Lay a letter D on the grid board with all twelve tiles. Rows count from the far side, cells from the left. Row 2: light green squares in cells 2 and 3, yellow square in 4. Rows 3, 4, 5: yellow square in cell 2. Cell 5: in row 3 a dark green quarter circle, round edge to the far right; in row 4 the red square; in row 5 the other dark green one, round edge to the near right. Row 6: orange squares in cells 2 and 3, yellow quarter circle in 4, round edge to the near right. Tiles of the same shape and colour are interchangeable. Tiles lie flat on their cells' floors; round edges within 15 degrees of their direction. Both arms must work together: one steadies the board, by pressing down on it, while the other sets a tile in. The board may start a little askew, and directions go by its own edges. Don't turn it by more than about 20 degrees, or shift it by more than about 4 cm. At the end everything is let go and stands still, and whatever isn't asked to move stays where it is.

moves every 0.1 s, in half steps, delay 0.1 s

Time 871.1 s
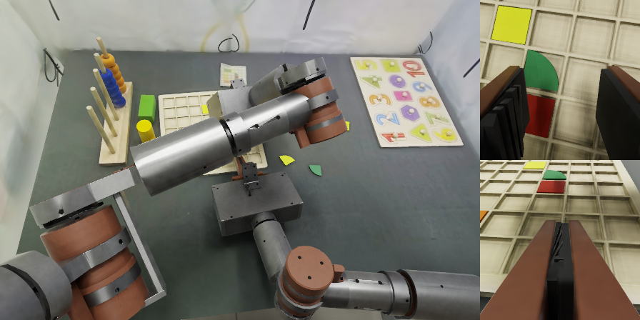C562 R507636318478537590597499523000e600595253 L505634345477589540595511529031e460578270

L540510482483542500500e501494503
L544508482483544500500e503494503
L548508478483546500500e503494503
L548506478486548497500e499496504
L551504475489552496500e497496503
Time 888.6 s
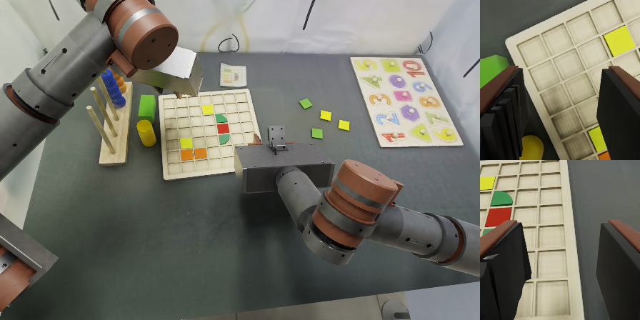C562 R519624324490559580599502511030e604591263 L472618347510593536596500474032e420586269

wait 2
R519508513494504498500e507498509
R563528543479514493500e522492527
R612542573463522491500e541486548
R634532582455526495500e556478559
R633514575454526499500e557472562
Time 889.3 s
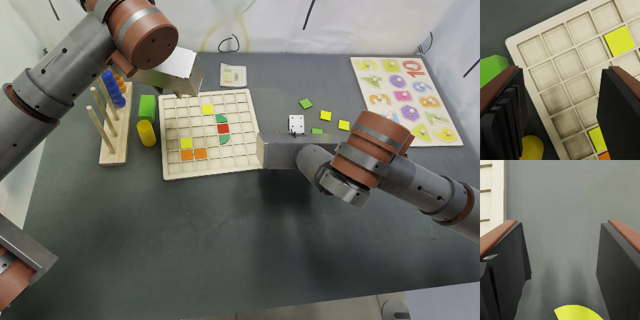C562 R539633335503578562600498498030e610589269 L472618347510593536596500474032e420586269

R604496559462520506500e550474551
R562488536477512507500e534482531
R526492517493504502500e513492513
R503498503
hold
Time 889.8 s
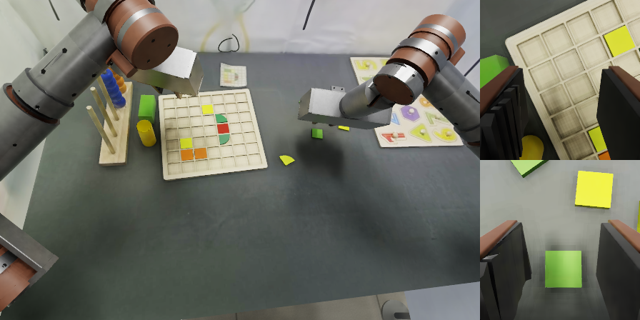C562 R554631343506589546599499488030e619585278 L472618347510593536596500474032e420586269

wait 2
R501516498e501506496
R501544496e505516487
R502548494e505518487
R502524494e503510492
R501506498
